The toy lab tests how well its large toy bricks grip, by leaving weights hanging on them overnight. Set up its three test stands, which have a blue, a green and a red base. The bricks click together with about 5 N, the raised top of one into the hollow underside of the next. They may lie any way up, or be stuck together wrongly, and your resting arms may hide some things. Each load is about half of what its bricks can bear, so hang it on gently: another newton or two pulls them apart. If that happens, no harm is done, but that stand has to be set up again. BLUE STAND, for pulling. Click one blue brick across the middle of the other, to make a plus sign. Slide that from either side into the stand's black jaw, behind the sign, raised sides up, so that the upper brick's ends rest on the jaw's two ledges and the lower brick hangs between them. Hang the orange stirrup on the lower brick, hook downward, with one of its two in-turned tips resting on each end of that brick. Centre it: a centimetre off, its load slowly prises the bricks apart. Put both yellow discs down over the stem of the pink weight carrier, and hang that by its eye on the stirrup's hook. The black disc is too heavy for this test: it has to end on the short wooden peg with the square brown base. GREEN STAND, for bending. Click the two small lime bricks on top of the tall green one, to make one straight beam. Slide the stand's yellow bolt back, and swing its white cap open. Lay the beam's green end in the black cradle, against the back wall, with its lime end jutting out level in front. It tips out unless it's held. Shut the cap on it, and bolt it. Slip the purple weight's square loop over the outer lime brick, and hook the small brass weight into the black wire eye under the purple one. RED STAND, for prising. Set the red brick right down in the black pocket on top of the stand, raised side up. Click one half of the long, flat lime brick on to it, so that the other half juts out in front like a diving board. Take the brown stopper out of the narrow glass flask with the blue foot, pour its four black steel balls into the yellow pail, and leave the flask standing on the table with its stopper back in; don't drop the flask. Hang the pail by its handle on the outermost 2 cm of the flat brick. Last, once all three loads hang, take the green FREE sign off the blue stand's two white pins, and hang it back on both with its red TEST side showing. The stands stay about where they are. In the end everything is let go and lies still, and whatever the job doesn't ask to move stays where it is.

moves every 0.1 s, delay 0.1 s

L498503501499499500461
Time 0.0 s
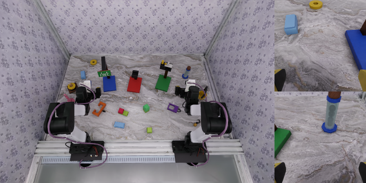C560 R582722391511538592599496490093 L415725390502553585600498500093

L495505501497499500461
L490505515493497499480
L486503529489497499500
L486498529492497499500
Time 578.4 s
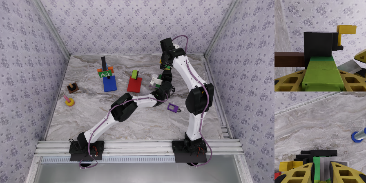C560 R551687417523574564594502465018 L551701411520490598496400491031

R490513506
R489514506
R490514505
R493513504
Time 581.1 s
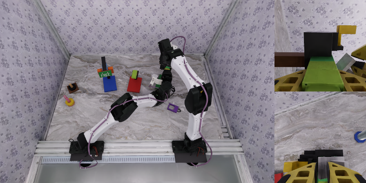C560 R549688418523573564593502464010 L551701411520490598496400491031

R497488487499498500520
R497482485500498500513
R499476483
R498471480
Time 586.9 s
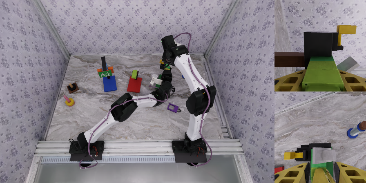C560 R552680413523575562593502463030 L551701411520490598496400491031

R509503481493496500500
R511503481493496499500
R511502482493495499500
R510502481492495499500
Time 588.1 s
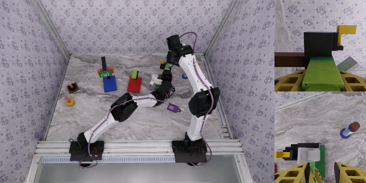C560 R558680411523577560594499465030 L551701411520490598496400491031

R498513497496497501500
R498515498495497501500
R498518499494497501500
R498517499494497501500
R499519500494497501500
R500521502495498501500
R500521502495498501500
R500523503495497501500
R500525504495497501500
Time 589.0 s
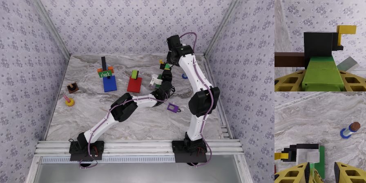C560 R558681412523577560593499465030 L551701411520490598496400491031

R500526505495497501500
R500525505495497501500
R498525504495497501500
R497525504495497501500
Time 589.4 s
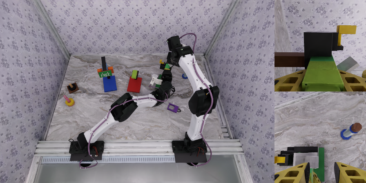C560 R559683413523577559593499465030 L551701411520490598496400491031

R497523502495497501500
R495520501496498500500
R493517498497500499500
R491518499497500499500
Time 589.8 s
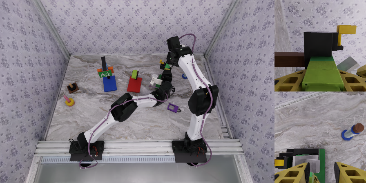C560 R559685414523577560594499465030 L551701411520490598496400491031

R491520499496500499500
R490521500496500499500
R492522500496500499500
R493521501496500499500
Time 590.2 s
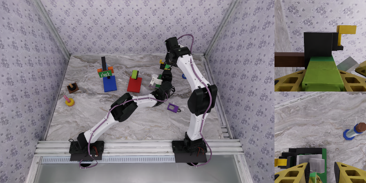C560 R557686415524577559594498465030 L551701411520490598496400491031

R493520501497500499500
R492522501496500499500
R491522500496500499500
R491522500496500499487
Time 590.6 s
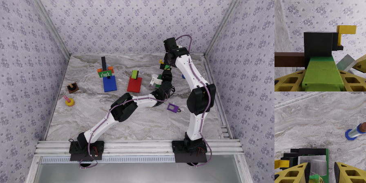C560 R555688415524577559594498465030 L551701411520490598496400491031

R491521500497500499487
R491521500497500499493
R495522499496501498500
R494523499496501498500
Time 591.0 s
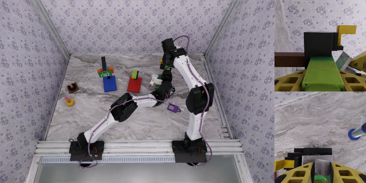C560 R553689416523577560594499465017 L551701411520490598496400491031

R493523499496500499500
R492523499496500499500
R492523499496500499500
R492524499496500499500
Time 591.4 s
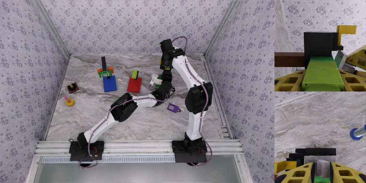C560 R552691417524577560594499465017 L551701411520490598496400491031

R492524499496500499500
R494522498496500499500
R495521498496500499500
R496518498497500499500
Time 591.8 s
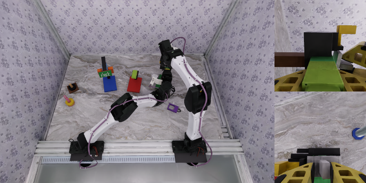C560 R551692417524576560593499464017 L551701411520490598496400491031

R496515499
R497512499498500500500
R498509499
R498506499499500500500
R499504500
R500501500500500501500
R500498500501501501500
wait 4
R498498495499499500500
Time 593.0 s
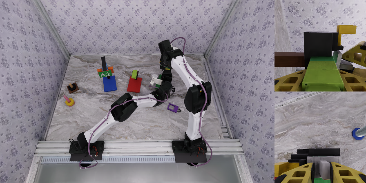C560 R551692417524576560593499464017 L551701411520490598497400491031

R497496489497498499500
R496487488498498499500
R496478487499498500500
R495479486498499500500
R494485486497499499500
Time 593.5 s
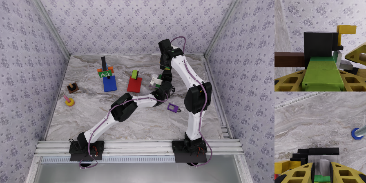C560 R550689417524576560593499463017 L551701411520490598497400491031

R493499488495498498540
R493511491493498498540
R492511490493498498540
R492508489493499498532
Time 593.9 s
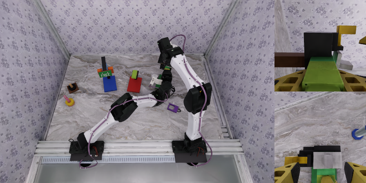C560 R549686416524575561593499464061 L551701411519490598497400491031

R487506488493499498521
R483507488493499497506
R488507487493500497500
R496506487494500497500
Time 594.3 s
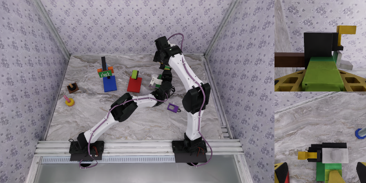C560 R544683416522575562594501465087 L551701411519490598497400491031

R497507487493500497500
R494506488493499497500
R490507488493498499500
R488513488492497500500
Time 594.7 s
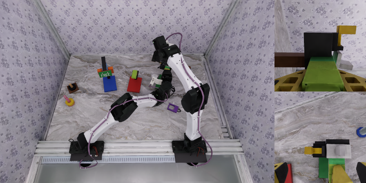C560 R541680414521575563594502466087 L551701411519490598497400491031

R489516487490495500500
R487513488490493500500
R485509493493492501500
R483508497496491501500
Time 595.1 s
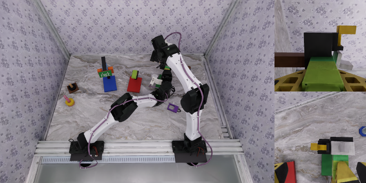C560 R538679414519575563595504468087 L551701411519490598497400491031

R493517497493493499500
R501522497492496499500
R503522497492497499500
R502524498492496499500
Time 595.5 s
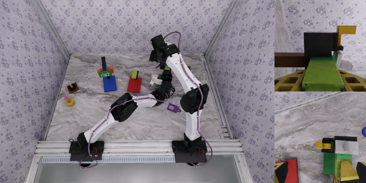C560 R537680414517576563595504470087 L551701411519490598497400491031

R503525499492496498500
R502518501495497497500
R501510502498498496500
R502511503498499496500
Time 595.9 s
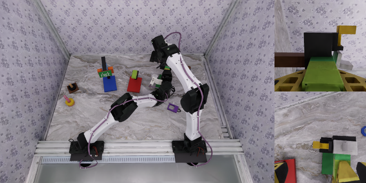C560 R538681414517576562595503470087 L551701411519490598497400491031

R504514503497499496500
R506517504497499496500
R506519504497500496500
R507519503496500496500
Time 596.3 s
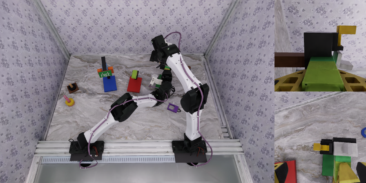C560 R538681414518576563595503470087 L551701411519490598497400491031

R507517502496500496500
R506516501496499496500
R505516501496499497500
R505517500495499497500
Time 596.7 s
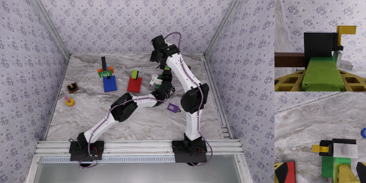C560 R539681415518575563595503470087 L551701411519490598497400491031

R505516500495499496500
R505516500495499496500
R504516500495499497500
R504516500495499497500
R504516500495499496500
R504516500495499496500
R504516500495499496500
R505516500496499497500
R504515500496499497500
R504514499496499497500
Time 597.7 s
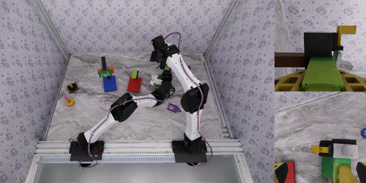C560 R539682415519576563595502470087 L551701411519490598496400491031

R503512500496499497500
R504512500496499497500
R504512500496499497500
R504511499497499497500
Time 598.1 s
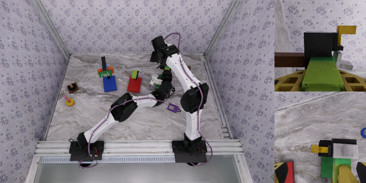C560 R539683415519576562595501470087 L551701411519490598496400491031

R504510499497499498500
R503510499497499498500
R503510499497499498500
R503509499497499498500
R503509499497499498500
R503509499497499498500
R503509499497499498500
R503509499497499498500
R503509499497500498500
R502509499497500498500
R501508499
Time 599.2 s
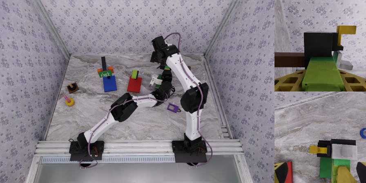C560 R540684415519576562595500470087 L551701411519490598496400491031

R501506498
R502504498
R502504498
R502504498
R502504498
R502504498
R501504498
R501504498
R502504498
R501504498
R501503498
R501503498
R501503498
R501503498
R501503498
R501503498
R501503498
R501503498
R501502498
R501502498
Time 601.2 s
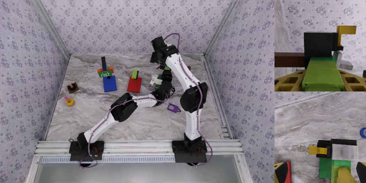C560 R540685415520577561595499470087 L551701411519490598496400491031

R501502498
R501502498
R501502498
R501502498
R501502498
R501502498
R501502498
R501502498
R501501498
R501501498
R501501498
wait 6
R502501501
R504502503501501500500
R505503505
R505502507503502501500
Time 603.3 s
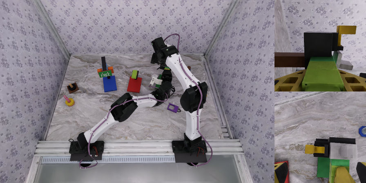C560 R541687415521578559595497470087 L551701411519490598496400491031

R503499509504502501500
R501499511505501502500
R500497514507501503500
R500499515507501503500
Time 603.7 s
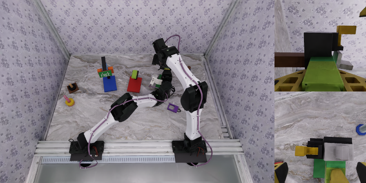C560 R543690415523579557595495468087 L551701411519490598496400491031

R498496514507501503500
R497494515508501503500
R496495515508501503500
R497498515508501503500
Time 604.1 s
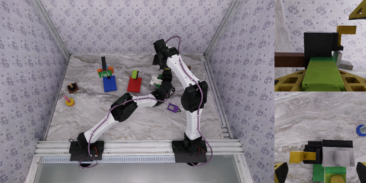C560 R544692416524578558594496467087 L551701411519490598496400491031

R497496514508501503500
R497494513507501503500
R496491512507500503500
R497491510506500503500
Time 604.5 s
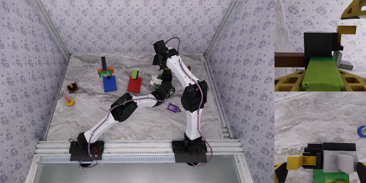C560 R545693417524577559594496467087 L551701411519490598496400491031

R496491510506500503500
R496491509506500503500
R495491509506500503500
R496491509506500503500
R496491509506500503500
R496491509506500503500
R495491508506500503500
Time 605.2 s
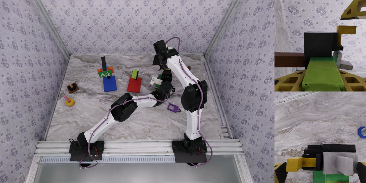C560 R545693418524577559594497466087 L551701411519490598496400491031

R496491508505500503500
R496491508505500503500
R495491508505500503500
R495491508505500503500
R496491508505500503500
R495491508505500503500
R496491508505500503500
R496491508505500503500
R495491508505500503500
R495491508505500503500
R496491508505500503500
R496491508505500503500
R495491508505500503500
R495491508505500503500
R496491508505500503500
R496491508505500503489
R495491508505500503489
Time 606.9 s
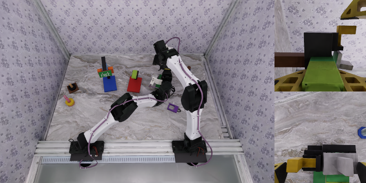C560 R545693418524577559594496466083 L551701411519490598496400491031

R495491508505500503494
R494491507505499503500
R494491507505499503500
R494491507505499504500
R494491507505499503492
R494491507505499503492
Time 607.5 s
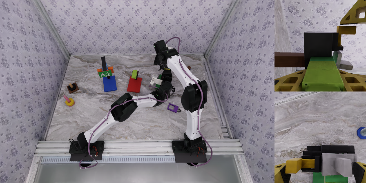C560 R545693418525577559594496466075 L551701411519490598496400491031

R493491507505499504500
R493492507505500504500
R493492507505500504500
R494492507505500504500
R494492507505500504495 L500500500500500500514
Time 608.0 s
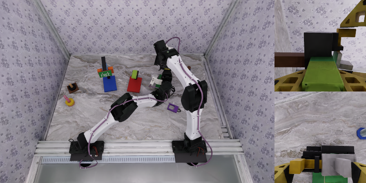C560 R545693418525576559594496466070 L551701411519490598496400491031

R494492507505500504495 L500500500500500500509
R495492506505500504493 L500500500500500500505
R496492506504500504500
R498492505504500503494
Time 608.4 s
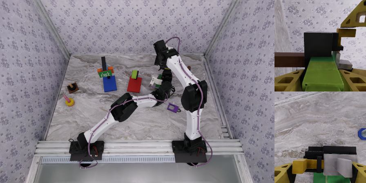C560 R545693418524576560594497467063 L551701411519490598496400491040

R499492504504501503500
R500492504504501503493
R501492504504501503493
R502492503504501502492
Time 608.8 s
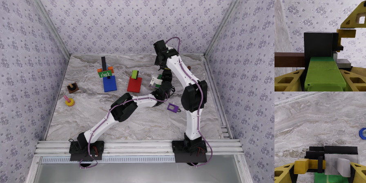C560 R545693419524576560594497466055 L551701411519490598496400491040

R501491503504500503500
R501491503504500503493
R501491503504500503493
R501491503504500503488
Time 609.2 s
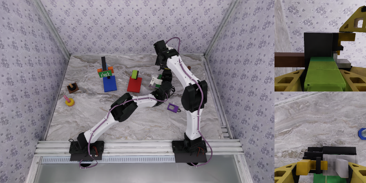C560 R545693419524576560594497466054 L551701411519490598496400491040

R501491503504500503488
R501491503504500503489
R501491503504500503490
R501491503504500503490
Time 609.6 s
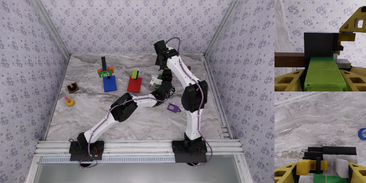C560 R545693419524576560594497467054 L551701411519490598496400491040

R500491503503500503490
R501491503503500503490
R501491503503500503490
R501491503503500503490
R501491503503500503490
R501491503503500503490
R500491503503500503490
R500491503503500503490
R500491503503500503490
R500492503503500503490
R500491503503500503490
R500491503503500503490
R500491503503500503490
R500492503503500503490
R500492503503500503490
R500492503503500503490
R500492503503501502490
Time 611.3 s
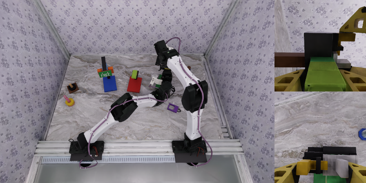C560 R545693419523576561594497467054 L551701411519490598496400491040

R500492503503501502490
R500492503504501502490
R500492503503501502490
R500492503503501502490
R500492503503501502490
R500492503503501502490
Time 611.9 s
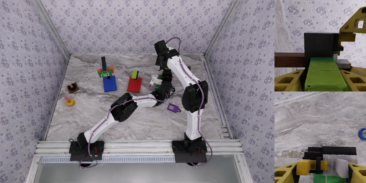C560 R545693418523576561594497467054 L551701411519490598496400491040

R500492503503501502490
R500492503503501502490
R500492503503501502490
R500492503503501502490
R498493505504500502522
R497495508504500502522
R497490508506500502515
R492485505507499503500
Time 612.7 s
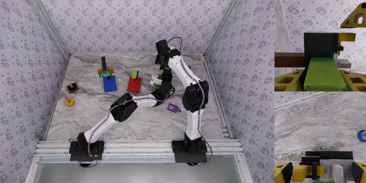C560 R548693420524575562594499465075 L551701411519490598496400491040

R483501499501497501500
R478517494495496499500
R478521492494496498500
R479515490493497498500
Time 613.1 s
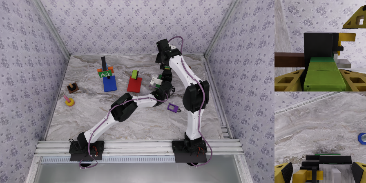C560 R547692421523574563594501465075 L551701411519490598496400491040

R480510487492498498500
R481505485492500498500
R482501484493501499500
R484491481495501499500
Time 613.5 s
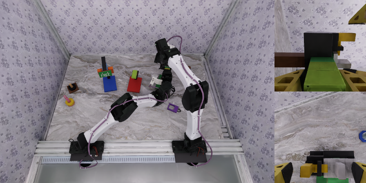C560 R545689419522575562594502465075 L551701411519490598496400491040

R487482478497501499500
R488480478
R488480478
R489478478498500498500
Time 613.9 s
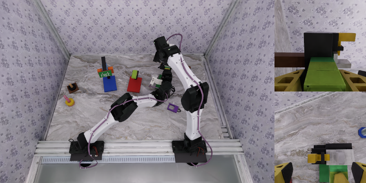C560 R543684416522576561593503464075 L551701411519490598496400491040

R490478477498500497500
R491484480498499497500
R493491483498499497500
R497495487498500496500
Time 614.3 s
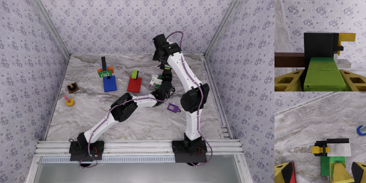C560 R542680414521576561593503464075 L551701411519490598496400491040

R500495490498500496500
R502494491499500496500
R503493493499500496500
R502494493499500496500
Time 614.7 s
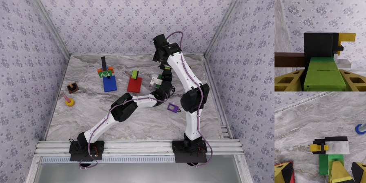C560 R542680413522577560593502464075 L551701411519490598496400491040

R501494493499500496500
R500494493500500497500
R499494493500500497500
R499495493500499497500
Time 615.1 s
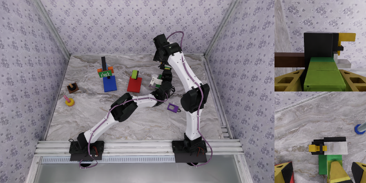C560 R543679413522577560593502463075 L551701411519490598496400491040

R499495493500499496500
R498495493500499497500
R498495493499499497500
R498495493499499496500
R498495493500499497500
R498495493500499497500
R498495493500499497500
R498495493499499497500
R498495493500499497500
R498495493500499497500
R498495493500499497500
R498496494499499497500
R497498494499499497500
R497498494499499497500
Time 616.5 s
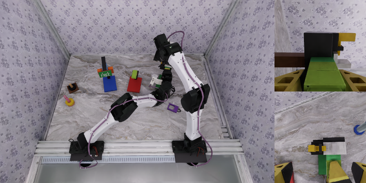C560 R543679413522577560593502463075 L551701411519490598496400491040

R497498494499499497500
R497498494499499497500
R497498494499499497500
R498498495
R497497496
R497497498
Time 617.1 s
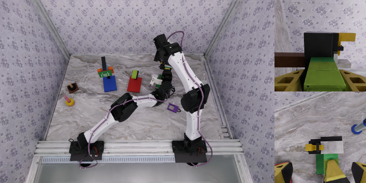C560 R544679412524577559593500463075 L551701411519490598496400491040

R498498499
hold
hold
R500491500503500501513
